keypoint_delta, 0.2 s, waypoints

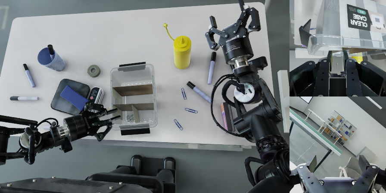R 148 585 416, -15 -6 99, 78 -62 8, 87. L -219 707 128, 74 55 37, -43 -3 90, 23. Camera 851, -16 95 25, 99 16 0

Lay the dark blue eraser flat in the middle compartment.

L472489517478506534505519457
